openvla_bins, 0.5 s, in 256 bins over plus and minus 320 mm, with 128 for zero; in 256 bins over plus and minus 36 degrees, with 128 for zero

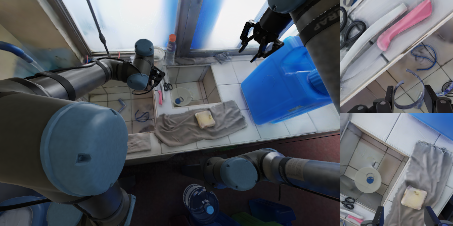R 301 -227 517, -8 38 92, 61 75 -26, 55. L -134 -160 812, -10 33 94, -50 80 -34, 41. Camera 1060, 8 -38 -92

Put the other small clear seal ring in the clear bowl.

128 128 128 128 128 128 159 127 128 128 128 128 127 2
